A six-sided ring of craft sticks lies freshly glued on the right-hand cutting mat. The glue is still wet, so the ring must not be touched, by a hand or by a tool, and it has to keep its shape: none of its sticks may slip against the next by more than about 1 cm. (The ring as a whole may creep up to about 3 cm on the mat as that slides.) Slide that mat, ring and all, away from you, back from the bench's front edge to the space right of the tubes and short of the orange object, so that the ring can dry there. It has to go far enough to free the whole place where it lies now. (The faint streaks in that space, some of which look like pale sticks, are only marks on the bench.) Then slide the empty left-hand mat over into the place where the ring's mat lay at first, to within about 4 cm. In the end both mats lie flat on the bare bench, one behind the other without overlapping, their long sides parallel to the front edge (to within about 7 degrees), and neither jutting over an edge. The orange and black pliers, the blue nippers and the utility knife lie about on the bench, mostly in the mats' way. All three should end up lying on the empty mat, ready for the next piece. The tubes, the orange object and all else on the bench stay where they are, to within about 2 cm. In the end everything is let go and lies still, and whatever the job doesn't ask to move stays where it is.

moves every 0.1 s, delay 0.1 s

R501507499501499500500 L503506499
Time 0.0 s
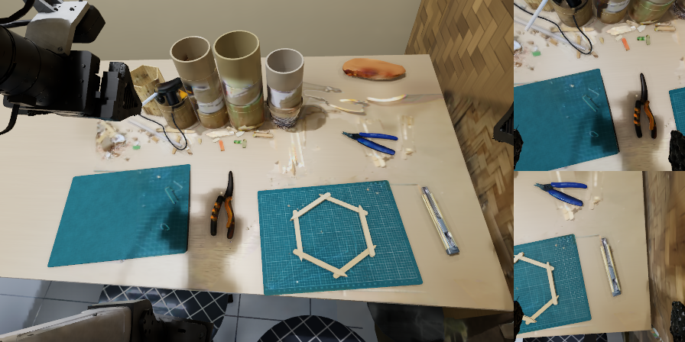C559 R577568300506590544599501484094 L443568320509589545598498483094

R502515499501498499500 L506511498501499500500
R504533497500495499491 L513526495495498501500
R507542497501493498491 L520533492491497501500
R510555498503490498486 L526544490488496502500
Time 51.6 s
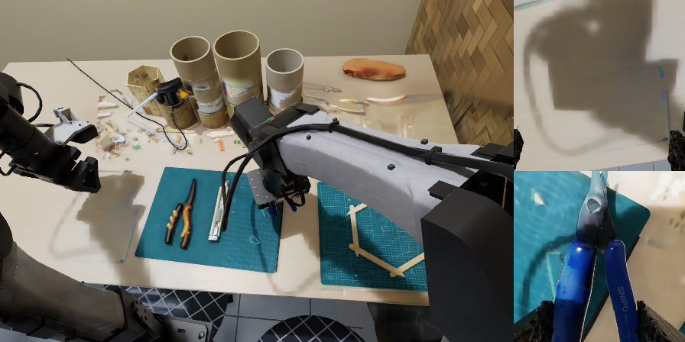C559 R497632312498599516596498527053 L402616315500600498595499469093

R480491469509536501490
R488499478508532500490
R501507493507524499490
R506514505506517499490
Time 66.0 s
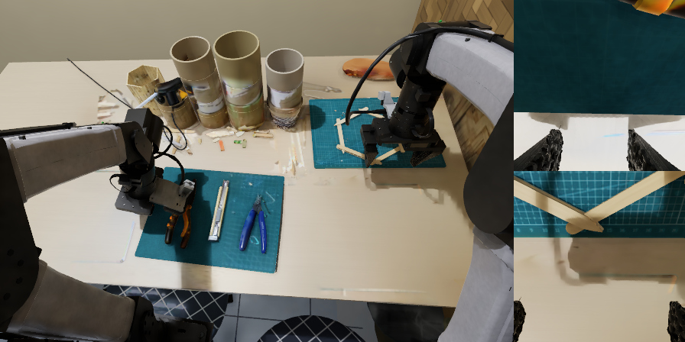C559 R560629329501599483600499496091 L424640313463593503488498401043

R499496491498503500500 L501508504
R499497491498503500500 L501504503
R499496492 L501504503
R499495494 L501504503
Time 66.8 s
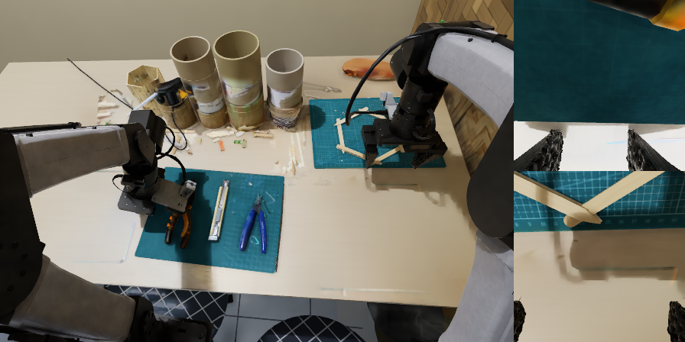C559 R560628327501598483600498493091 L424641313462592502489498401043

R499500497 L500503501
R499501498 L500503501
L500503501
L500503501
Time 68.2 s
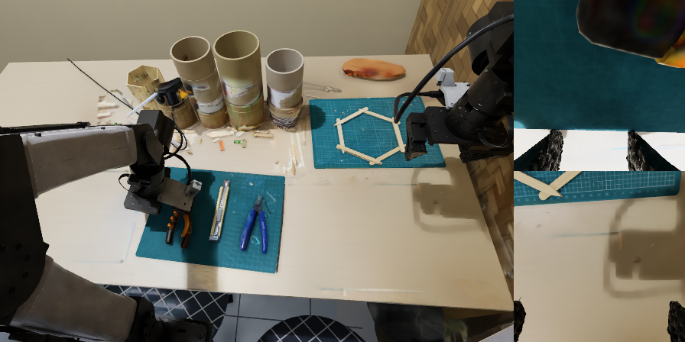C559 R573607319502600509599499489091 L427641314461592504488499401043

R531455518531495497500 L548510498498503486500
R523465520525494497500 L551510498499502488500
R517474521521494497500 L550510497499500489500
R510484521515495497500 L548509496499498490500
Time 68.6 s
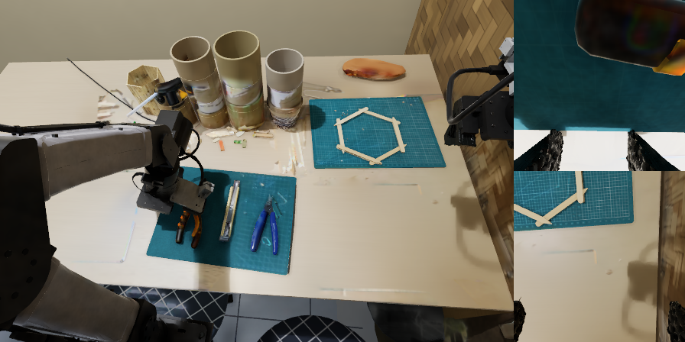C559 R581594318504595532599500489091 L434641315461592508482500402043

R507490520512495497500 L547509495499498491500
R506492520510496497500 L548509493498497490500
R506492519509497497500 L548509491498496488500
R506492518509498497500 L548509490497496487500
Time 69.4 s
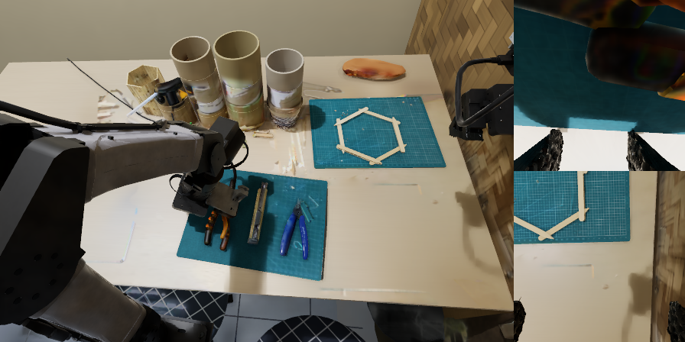C559 R582591321503592540600500493091 L452641314458590514479505402043

R502497506503500499500 L550509486496494486500
R501498503 L550509485496494486500
L550508485496493487500
L549508485496493487500
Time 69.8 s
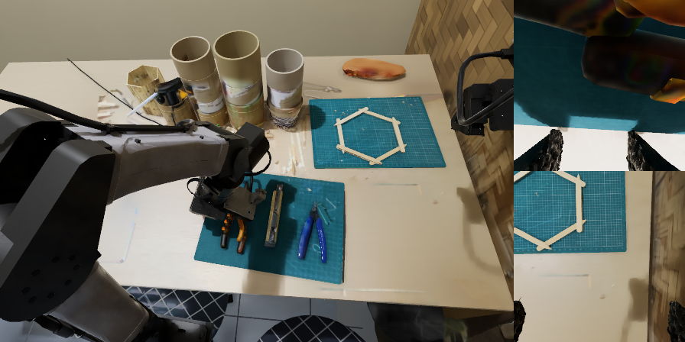C559 R583591323504590543600499493091 L461641312458590514479505402043

L549508485496493487500
L549508485496492486500
L549508485496492487500
L549508485496492487500
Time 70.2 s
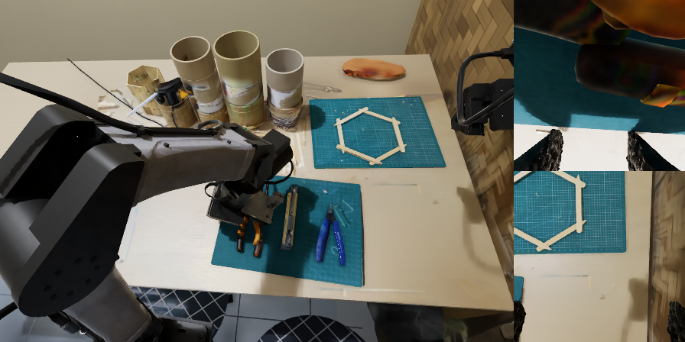C559 R583590323504590543600499493091 L469641309459590514480506402043

L549508485496492487500
L548508485496491487500
L547508485497491487500
L546508485497491488500
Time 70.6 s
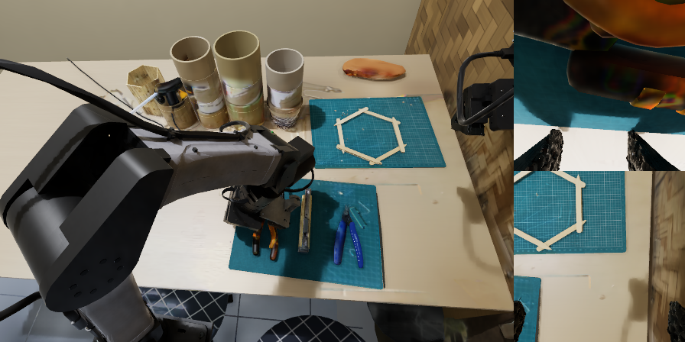C559 R583590323504590543600499493091 L477641306459590513483506402043

L545507484497491488500
L544507485496491489500
L543507485496490489500
L541507486496491490500
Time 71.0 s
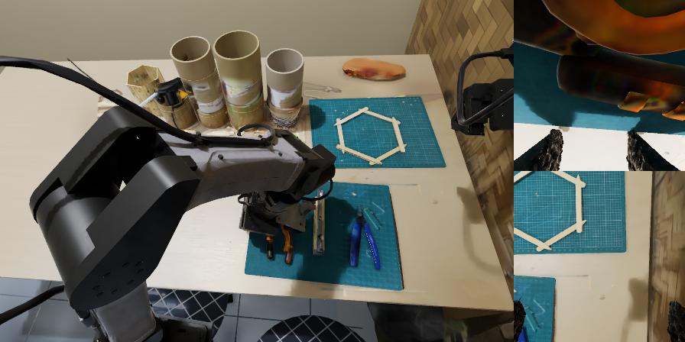C559 R583590323504590543600499493091 L485641302460591511487506401043

L538506487497491490500
L515496484496493492500
L492486481495495494500
L486478483494496495500
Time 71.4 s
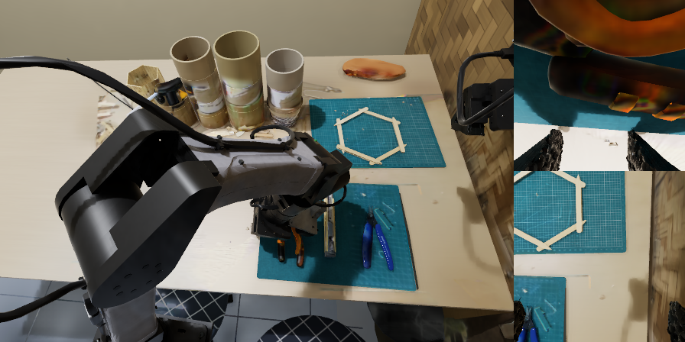C559 R583590323504590543600499493091 L489641299460591508491505401043

L483471485493497498500
L487459493495498500500
L483449495496499502500
L486454496497500502500
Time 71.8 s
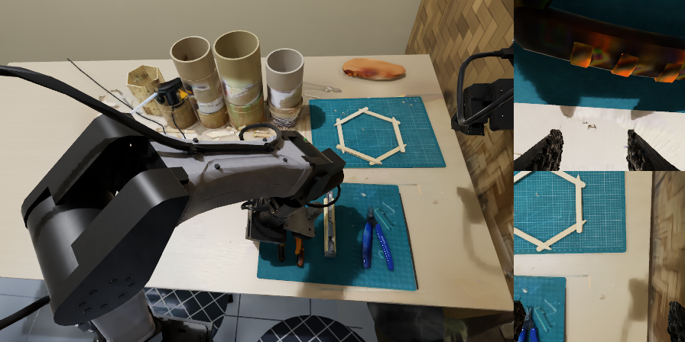C559 R583590323504590543600499493091 L487637296463593504494502400043

L488463496
L488475495497501502500
L488480495496501502500
L490481497497501501500
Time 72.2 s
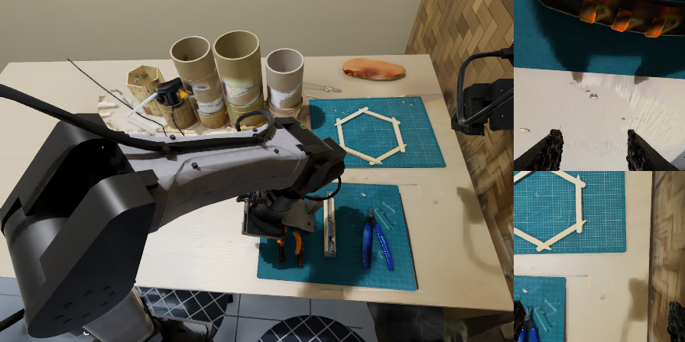C559 R583590323504590543600499493091 L487631296463593504494502400043

L491481497
L492483497
L494487497
L495494496
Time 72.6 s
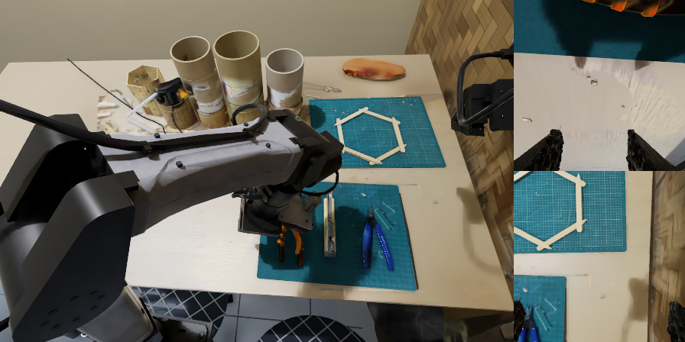C559 R583591323504590543600499493091 L485628296464593503494501400043

L496498498
hold
hold
hold
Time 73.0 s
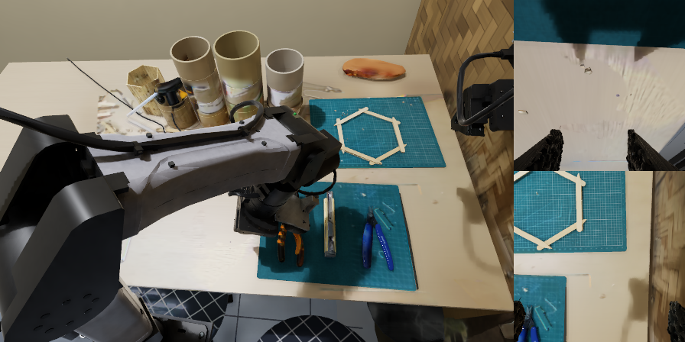C559 R583591323504590543600499493091 L484626295462593502493499400043

L502501501
L502501501
L501501500
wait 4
L497498500500499499507
L494495501500499498507
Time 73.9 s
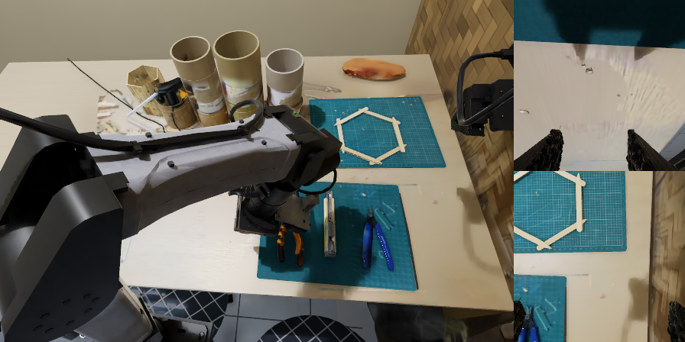C559 R583591323504590543600499493091 L484626295463593502493499400044

L486485502500499494523
L478475503500499491519
L472469502499500489529
L469470499498501490519
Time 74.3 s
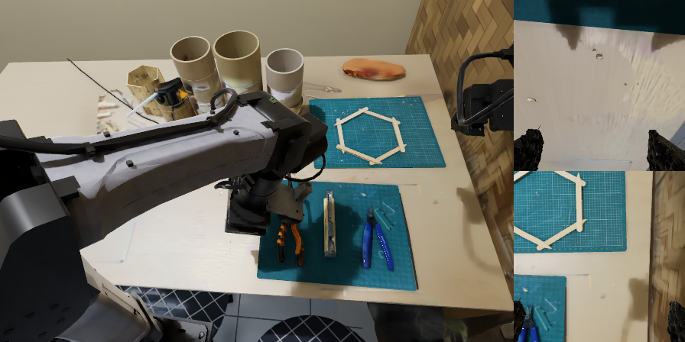C559 R583591323504590543600499493091 L481621298470595503497502400072

L474480495496502494517
L480488493495503496507
L489497492495504499500
L494501493496503500500
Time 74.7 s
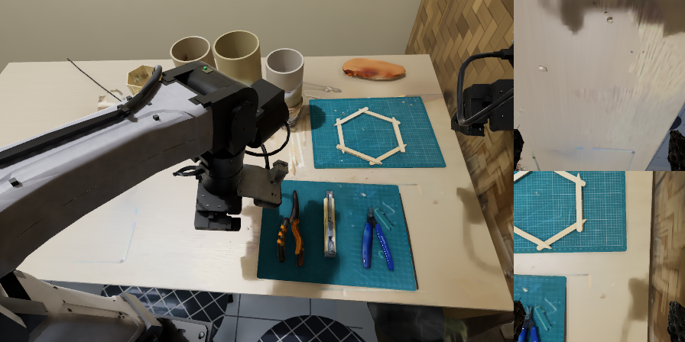C559 R583591323504590543600499493091 L474612299479598503498503400093

L497502494497503500500
L497502495
L497502495
L497502496
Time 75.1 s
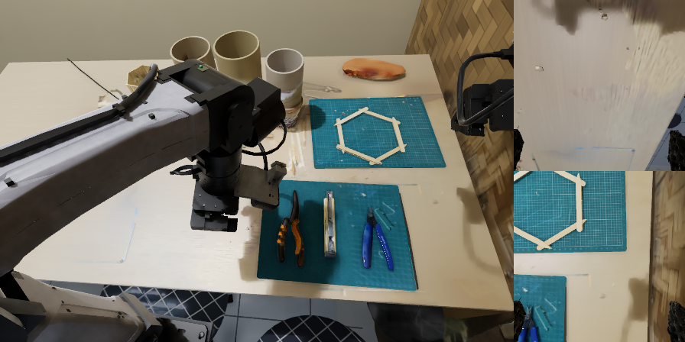C559 R583591323504590543600499493091 L474612299479598502496501400093

L497502496
L497501497
L498501498
hold
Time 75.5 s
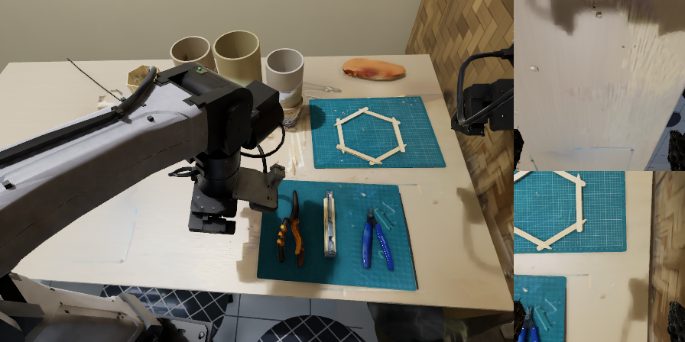C559 R583591323504590543600499493091 L473613298479598500495499400093

hold
hold
hold
hold
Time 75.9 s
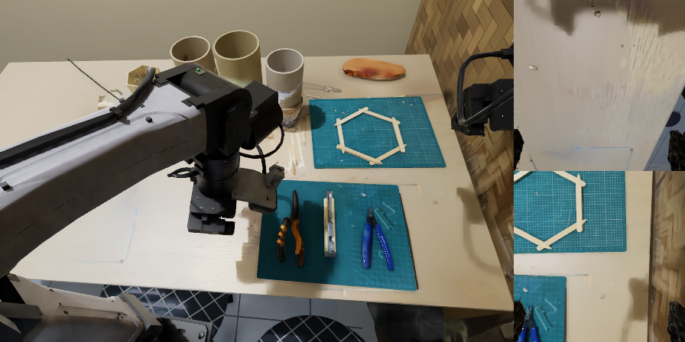C559 R583591323504590543600499493091 L473613297479598500495499400093

hold
hold
hold
hold
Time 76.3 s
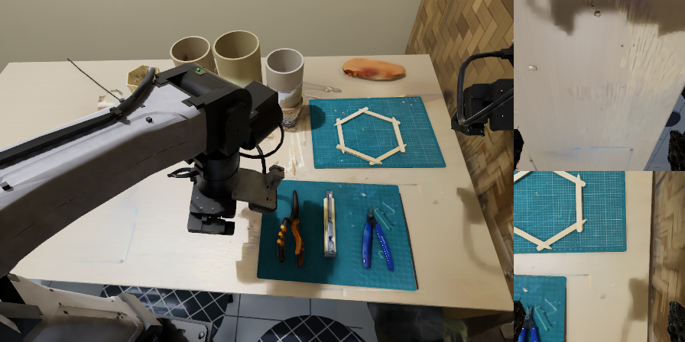C559 R583590323504590543600499493091 L473613297479598500495499400093

hold
hold
hold
hold
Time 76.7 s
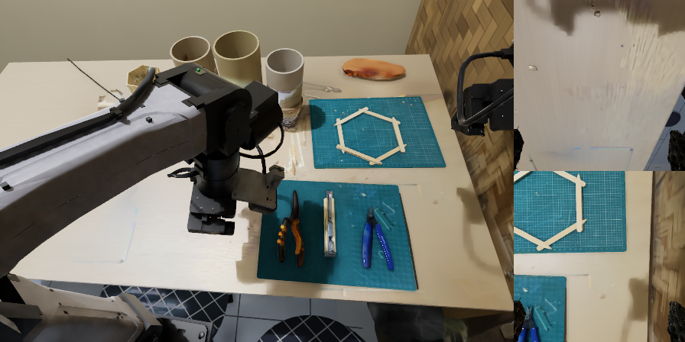C559 R583590323504590543600499493091 L473613297479598500495499400093

done
